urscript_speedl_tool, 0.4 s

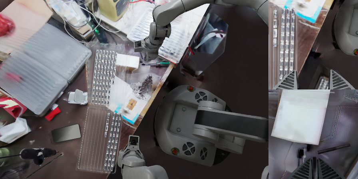R 67 1135 445, -11 99 0, -8 -1 100, 9. L -23 983 -74, -5 99 9, 99 6 -11, 59. Camera 1153, 0 97 22, 100 0 0

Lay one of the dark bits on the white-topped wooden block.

speedl(in_tool([-0.006, -0.011, -0.025, 0.01, 0.02, -0.01]), a=5) # right
rq_move(255) # right
speedl(in_tool([0.000, 0.000, 0.000, 0.00, 0.00, 0.00]), a=5) # left
rq_move(127) # left
